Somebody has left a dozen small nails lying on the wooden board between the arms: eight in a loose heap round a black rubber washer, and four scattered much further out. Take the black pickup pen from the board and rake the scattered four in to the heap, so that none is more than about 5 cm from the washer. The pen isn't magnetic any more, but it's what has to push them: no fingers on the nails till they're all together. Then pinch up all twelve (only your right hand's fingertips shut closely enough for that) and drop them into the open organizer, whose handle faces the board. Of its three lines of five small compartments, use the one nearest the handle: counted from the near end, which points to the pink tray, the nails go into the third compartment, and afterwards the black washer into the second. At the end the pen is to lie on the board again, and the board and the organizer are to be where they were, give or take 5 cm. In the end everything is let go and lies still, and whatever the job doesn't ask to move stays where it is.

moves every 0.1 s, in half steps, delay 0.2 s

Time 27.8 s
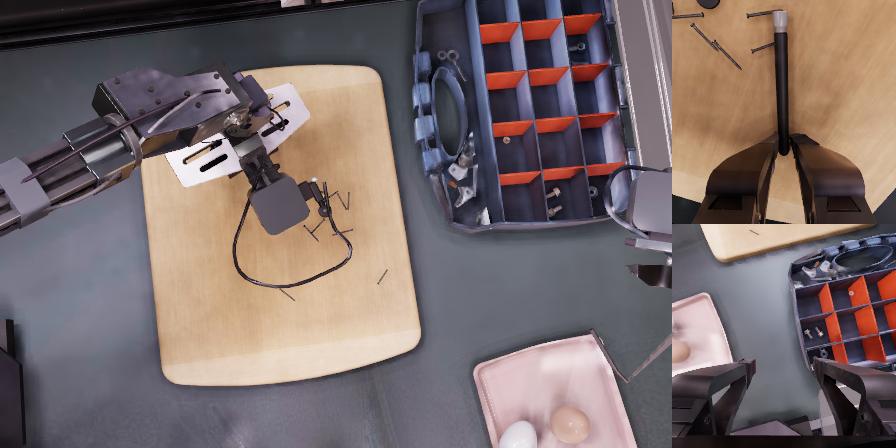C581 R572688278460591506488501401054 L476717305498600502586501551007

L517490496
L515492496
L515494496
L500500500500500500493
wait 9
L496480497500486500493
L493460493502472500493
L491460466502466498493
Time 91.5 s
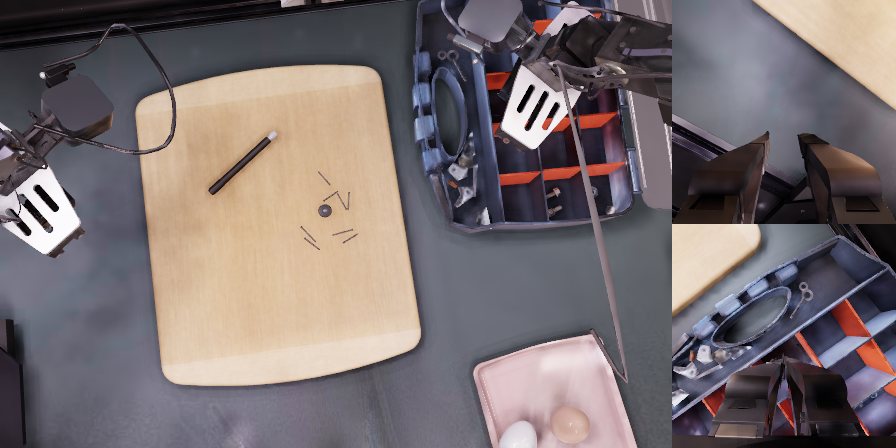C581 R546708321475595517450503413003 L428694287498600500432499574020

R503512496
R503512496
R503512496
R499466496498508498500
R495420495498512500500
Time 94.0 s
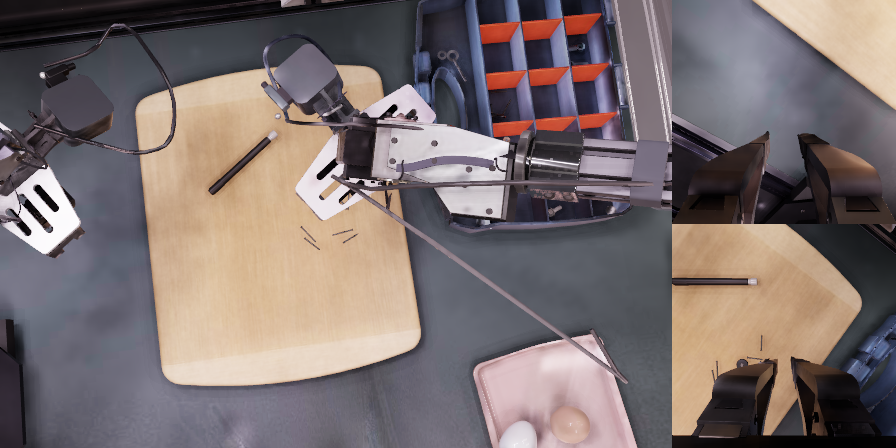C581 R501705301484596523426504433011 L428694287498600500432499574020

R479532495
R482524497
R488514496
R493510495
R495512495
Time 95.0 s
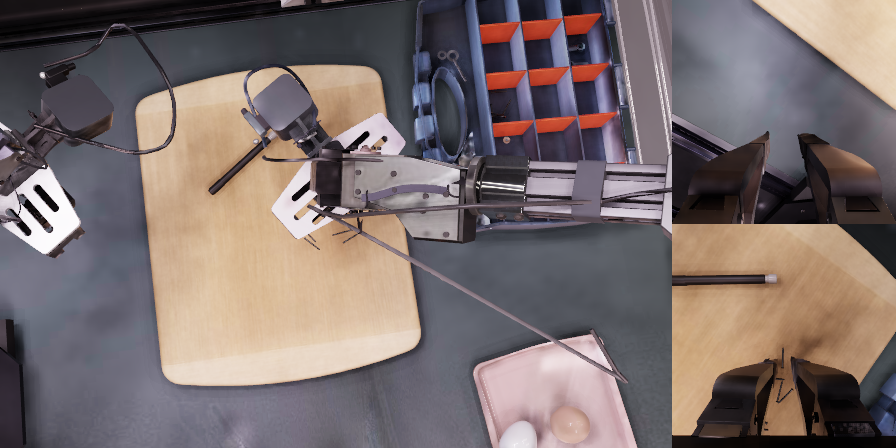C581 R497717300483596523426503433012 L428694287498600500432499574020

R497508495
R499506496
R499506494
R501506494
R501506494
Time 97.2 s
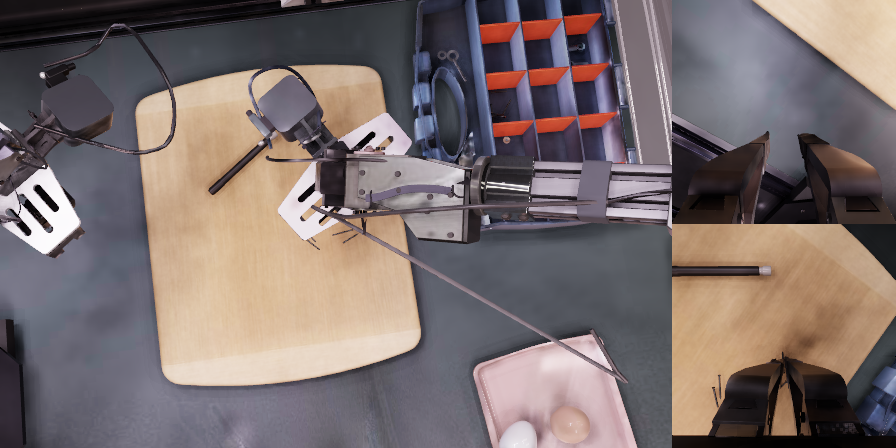C581 R501713299485596523427505432000 L428694287498600500432499574020

R556452533
R561450537501500506500
R565452538501498506500
R569460539
R565462538503500507500
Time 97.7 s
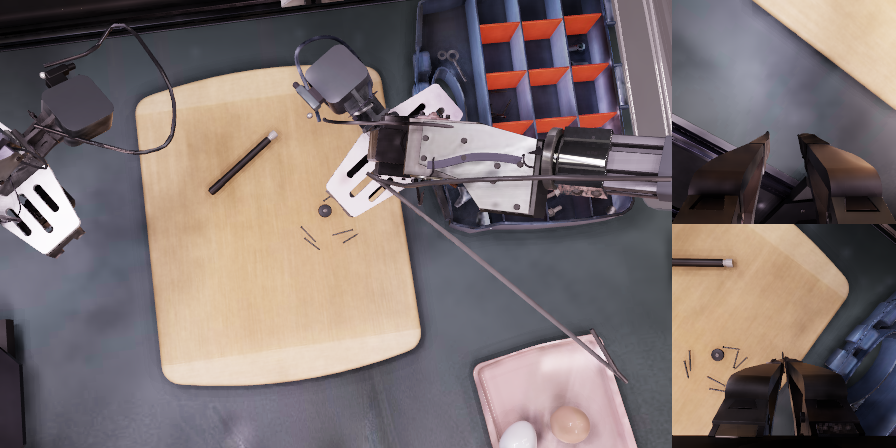C581 R514707305484596522428504431000 L428694287498600500432499574020

R567470536
R570476535501498504500
R567478536
R569480537
R564480534
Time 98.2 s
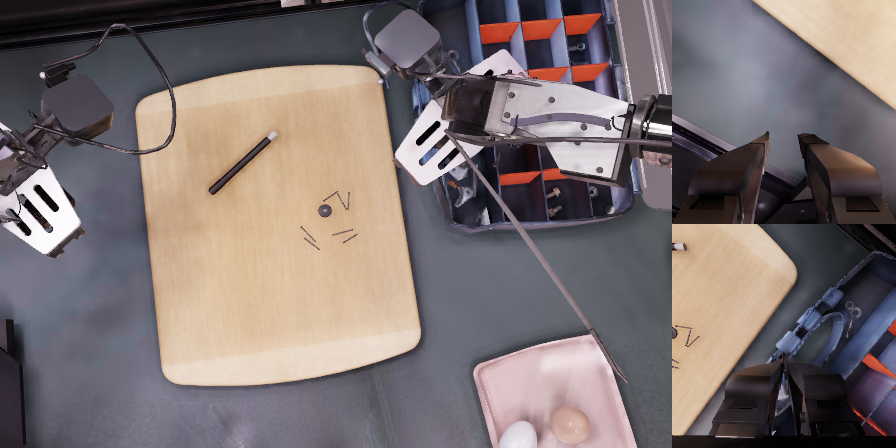C581 R530704312483596522429503430000 L428694287498600500432499574020

R558484531
R545486525
R535494521
R526498516
R522500515502498502500
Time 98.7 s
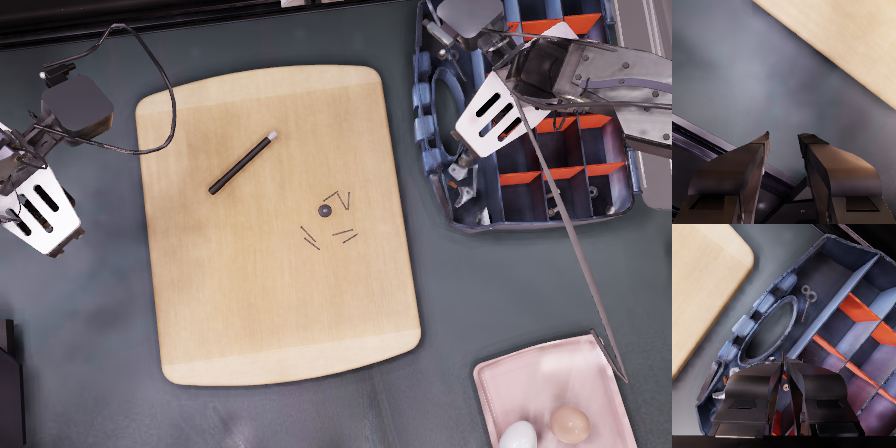C581 R542703317483596522429503430000 L428694287498600500432499574020

R518498513
R515496510
R513496510
R513498510
R512498512
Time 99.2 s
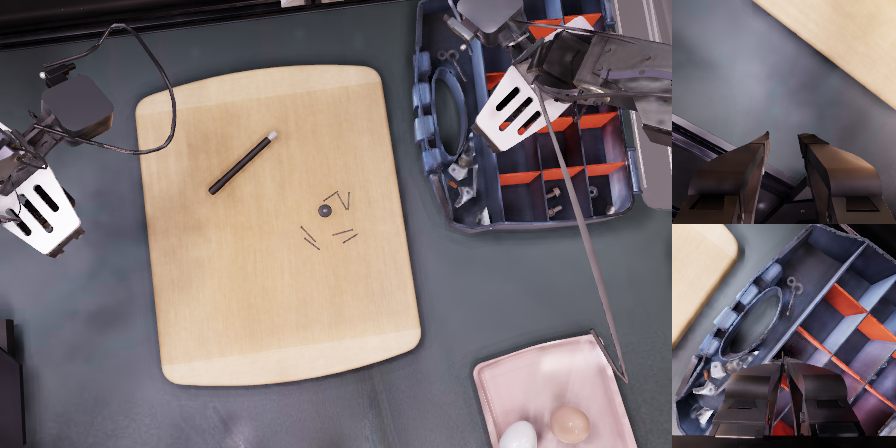C581 R546705319483596521429503429000 L428694287498600500432499574020

R508494511
R505492509
R501490506
R499490504
R499490504
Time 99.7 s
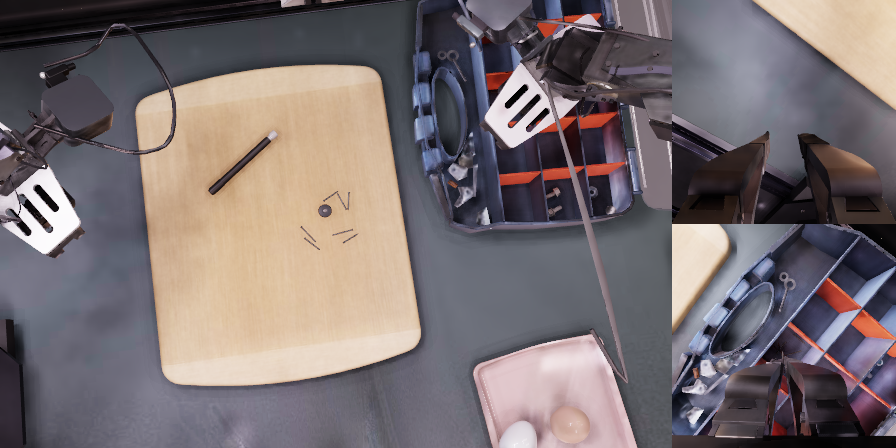C581 R548706320483596521429503429000 L428694287498600500432499574020

R499492504
R500496502
hold
hold
hold
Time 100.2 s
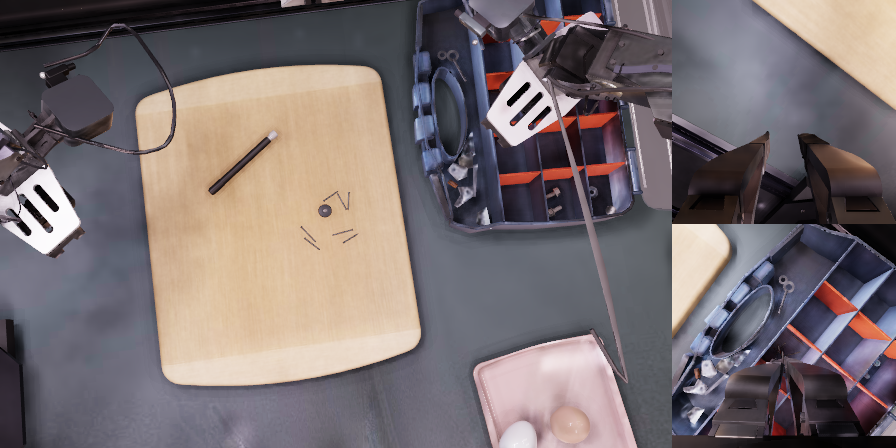C581 R548705320482596522429503429000 L428694287498600500432499574020

R500520500
R500540500
R502536500500500500514
R504526499498500498512
R504514499498502498508
R504512499
R502510498
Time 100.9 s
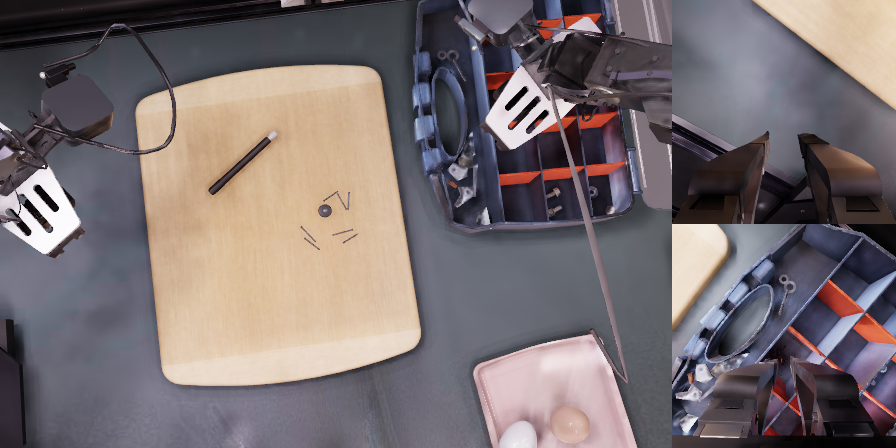C581 R548709321480595523430502429011 L428694287498600500432499574020

R502512498
R497466495
R493420495
R462420482502502502509
R434444466503500505509
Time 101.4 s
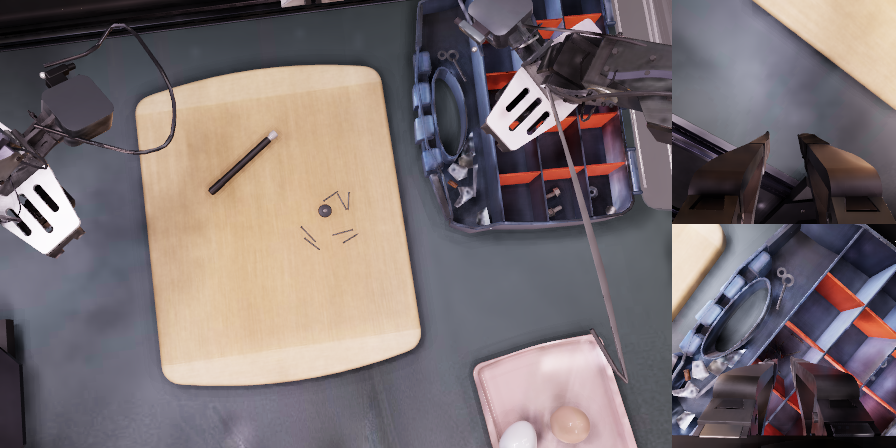C581 R549706320484596521429503430011 L428694287498600500432499574020

R426470456503498505506
R424484454
R423492458
R420494456
R440494467
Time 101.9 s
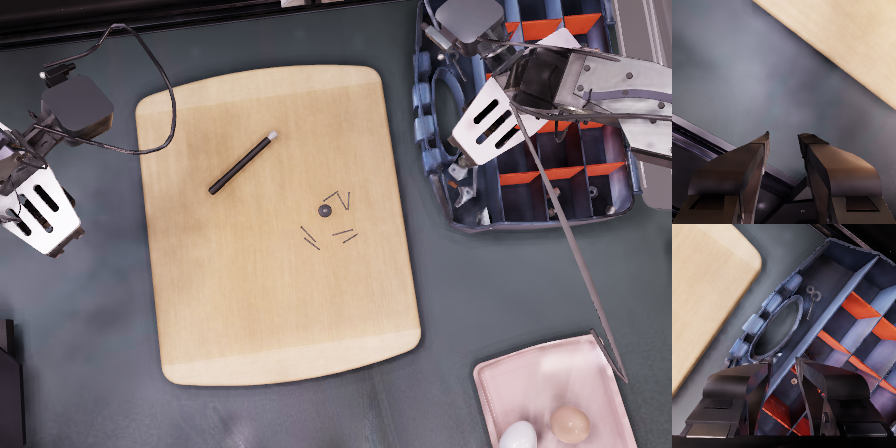C581 R536700313483596523427503431020 L428694287498600500432499574020

R441494465
R433494464502500502500
R420494452
R439492463
R439492465
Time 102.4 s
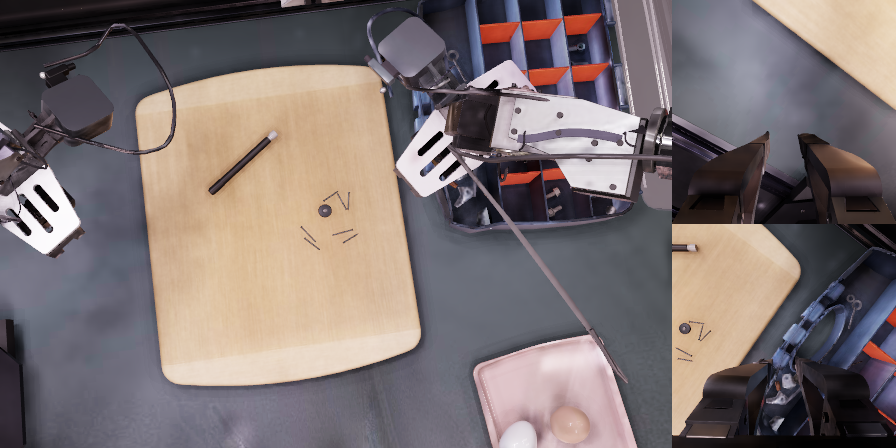C581 R523701305483596523427503432020 L428694287498600500432499574020

R433492464
R420492454502500502500
R439492461
R439490463
R431490459
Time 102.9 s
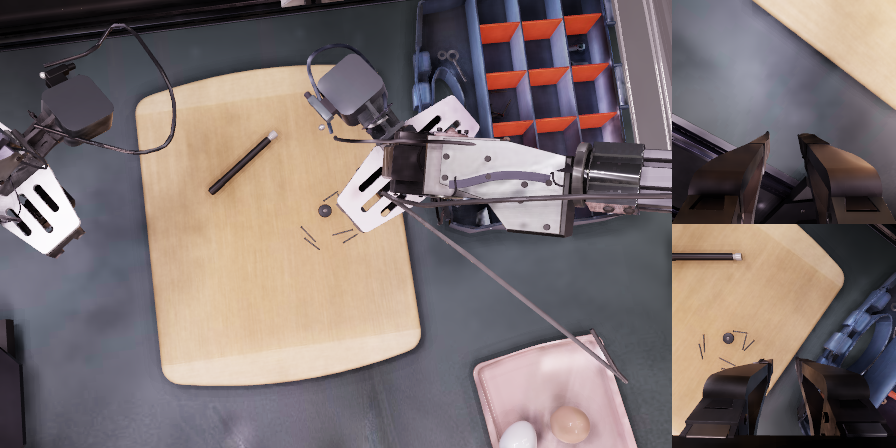C581 R511703297484596523427504432020 L428694287498600500432499574020

R422488452
R441488461
R441492461
R433496460501500504500
R432496457
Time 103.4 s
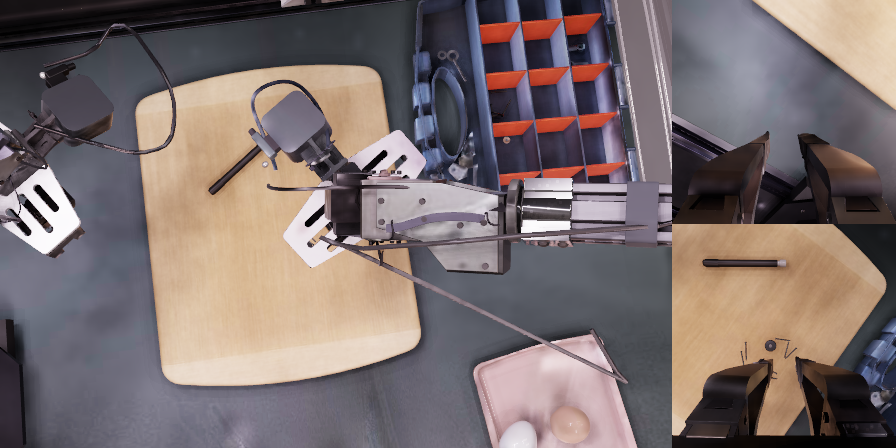C581 R499704291484596523426504432020 L428694287498600500432499574020

R451512464
R471526477
R481530489
R485526492
R489514490
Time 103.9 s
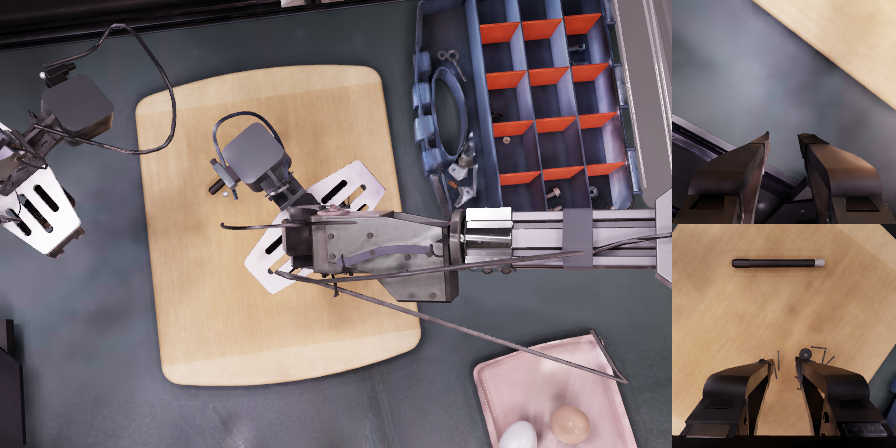C581 R491711286484596524426504433020 L428694287498600500432499574020

R493510491
R495510491
R497510491
R497502491
R497502491
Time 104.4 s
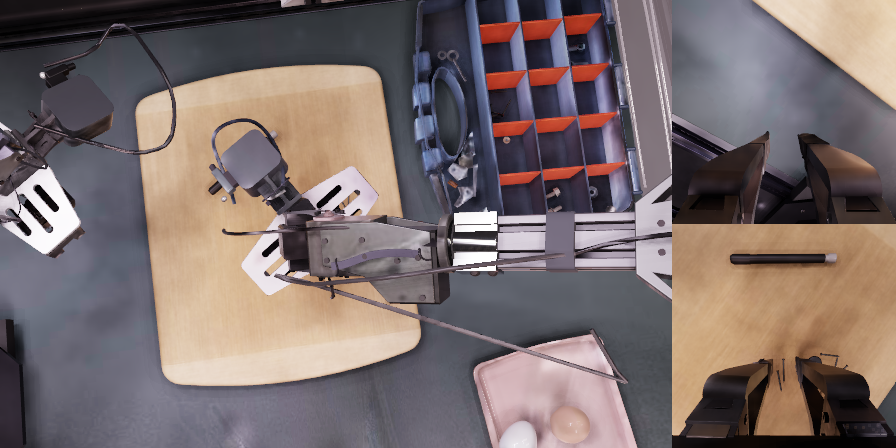C581 R490716286483596524426504433020 L428694287498600500432499574020

R497506491
R497506491
R497504491
R500506490
R501506492
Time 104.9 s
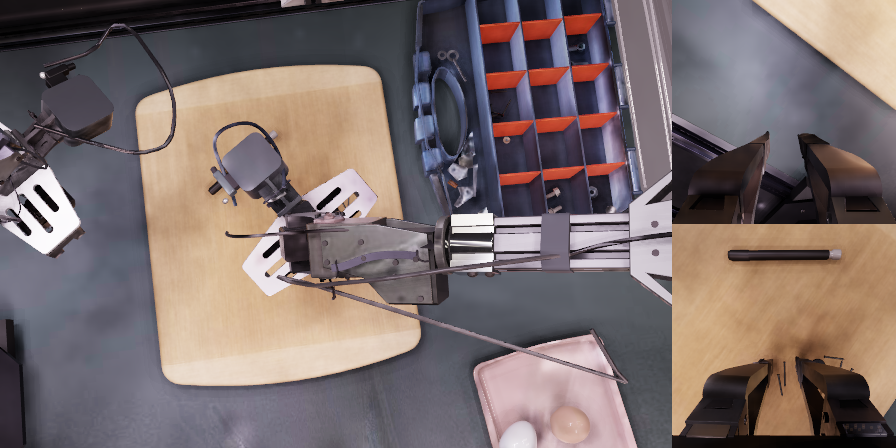C581 R490718286482595524426503433020 L428694287498600500432499574020

R501506490
R503506490
R503504490
R503506490
R504504488
R503504490
R503504490
R503504490500500498480
R504504488500500498480
R501504490498498498490
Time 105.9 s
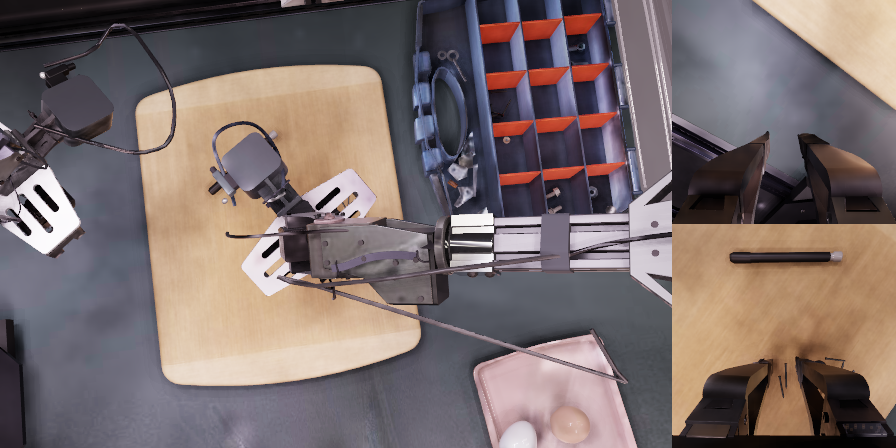C581 R489718286482595525426503433010 L428694287498600500432499574020

R502504488
R502506486
R502504488
R504478488
R504448488498496500500
R525438506
R539430524501494504500
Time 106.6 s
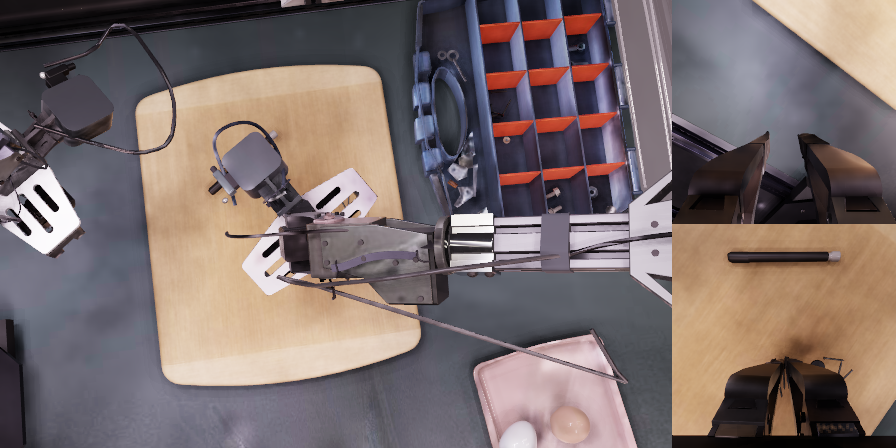C581 R491717286484596524426505433000 L428694287498600500432499574020

R534438527501496506500
R541448536501498506500
R551450540501496506500
R556448543501496506500
R558452545501498506500
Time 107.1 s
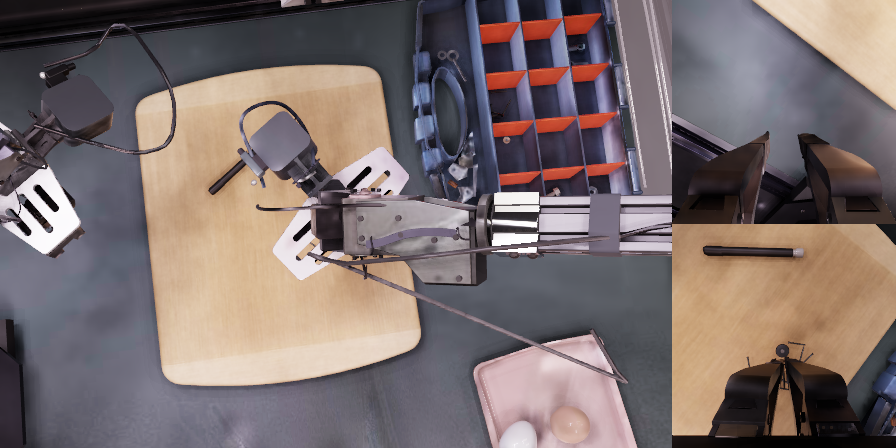C581 R501710291484596523428505430000 L428694287498600500432499574020

R562456546
R560460543501498504500
R562466544501496504500
R564472546501496504500
R562474546
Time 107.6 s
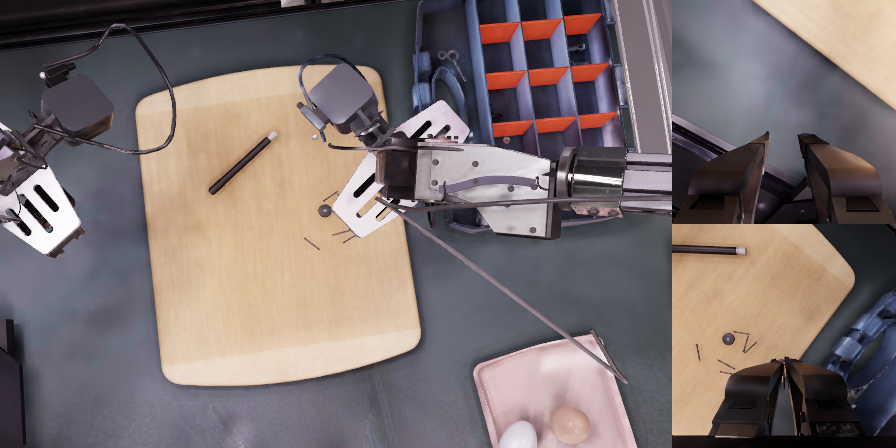C581 R515705301484596523429505429000 L428694287498600500432499574020

R564476546499498506500
R564480546499496506500
R564482546
R564482544
R559484541
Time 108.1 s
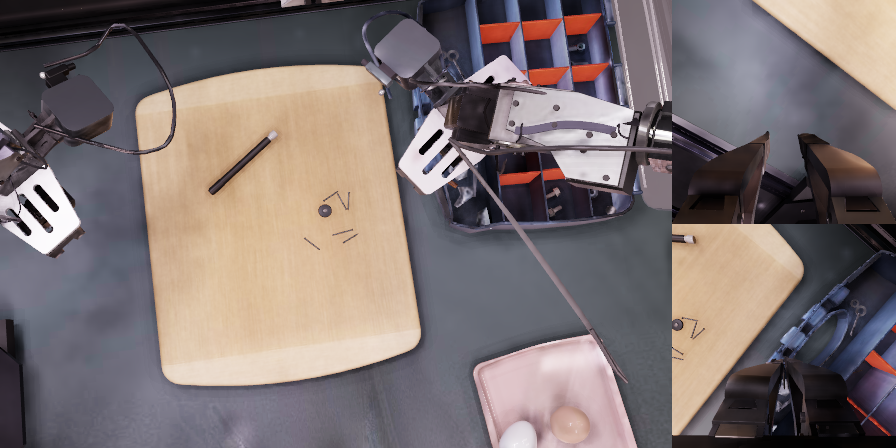C581 R530704311482596521431503428000 L428694287498600500432499574020

R551486536502498502500
R540488528
R531494523
R526498518
R520500515
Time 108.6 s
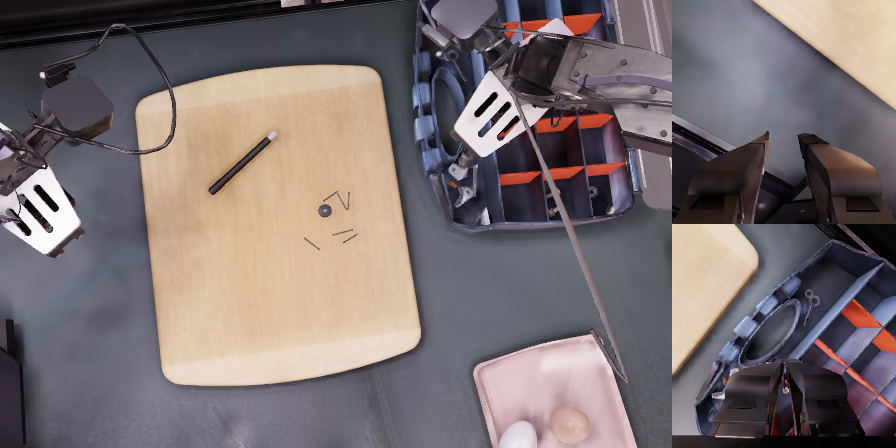C581 R541703318482596521432503427000 L428694287498600500432499574020

R515498510
R513498510
R511498508
R513498510
R511496510501498504500
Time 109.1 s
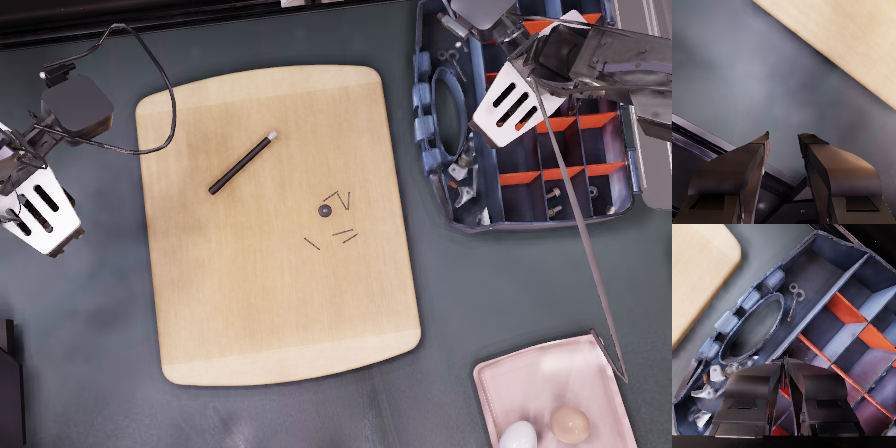C581 R545705321482596521432503427000 L428694287498600500432499574020

R507496507
R503492505
R500490502
R498492500
R498490502
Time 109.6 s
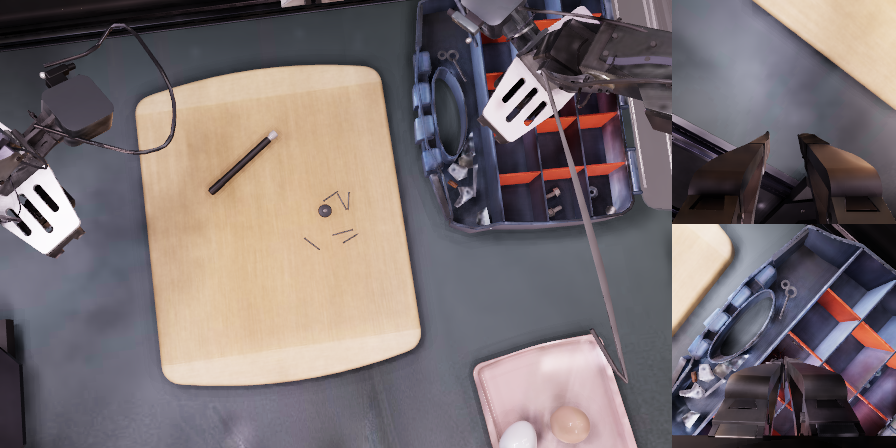C581 R547706322481596521432503427000 L428694287498600500432499574020

R498492502
R498492502
R500496500
hold
hold
hold
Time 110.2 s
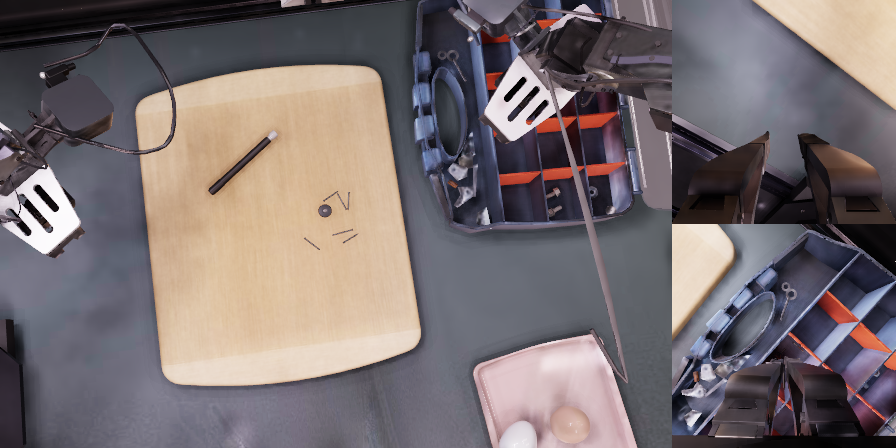C581 R546705322480596521432502426000 L428694287498600500432499574021

hold
R500520500
R500538500
R500536500500500498514
R502524500498500498512
R502514498498500498508
R502512498
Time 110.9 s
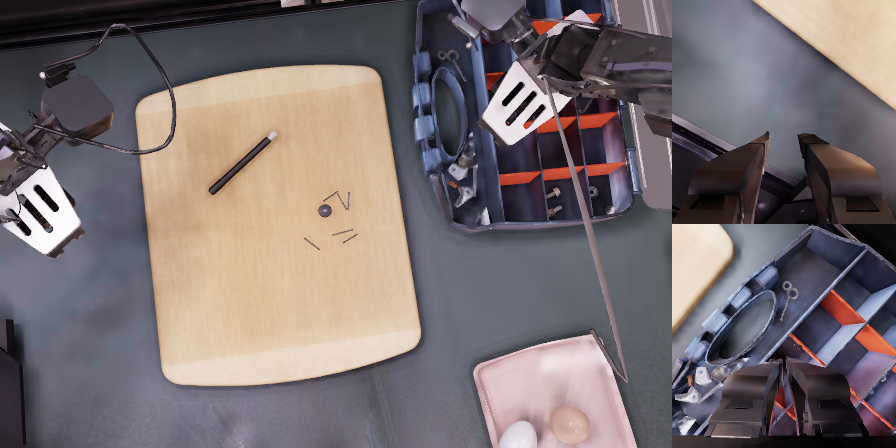C581 R546709322479595522433502426011 L428694287498600500432499574021

R502512498
R502512498
R499466496
R495420493498498498500
R464418481
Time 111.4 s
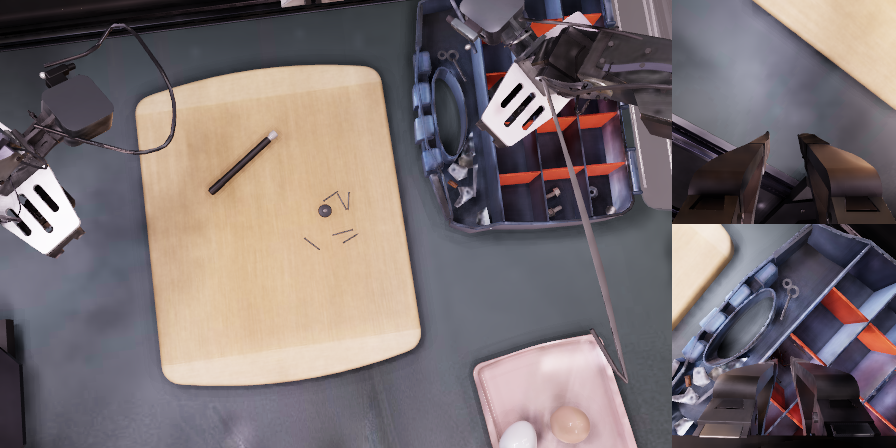C581 R547709321481596521433503426011 L428694287498600500432499574021

R439442465503496505500
R430468455503494505500
R428482453503494505500
R426490455502496502500
R423496450
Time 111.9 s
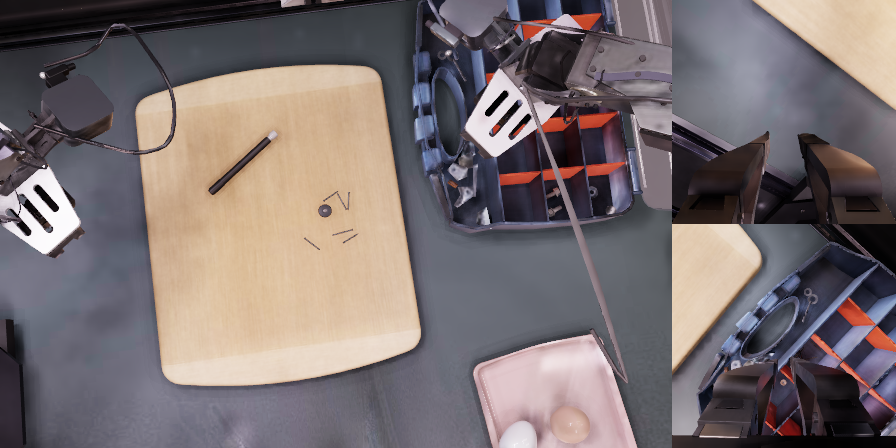C581 R538700315481596520434503425011 L428694287498600500432499574021

R445496463502496502500
R443494463502494502500
R435492460
R423492448
R441492461502496502500
